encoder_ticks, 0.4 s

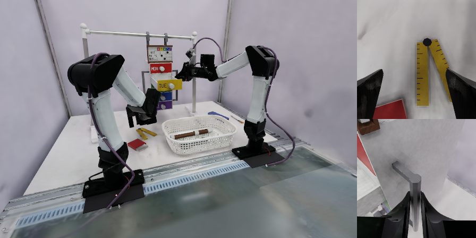R joints 19 91 62 29 -26 0, 447 -78 286, 71 70 1, 70 -71 0, 12. L joints -42 84 35 7 -48 -30, 322 175 79, 86 23 -45, 23 -97 -5, 89. Camera -499 243 456, 86 -30 -40, -33 -94 0
2259,3082,2758,2382,1753,2050,12,1575,3001,2447,2131,1499,1708,89

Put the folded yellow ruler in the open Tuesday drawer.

2259,3082,2758,2382,1753,2050,0,1549,3133,2526,2151,1388,1607,89
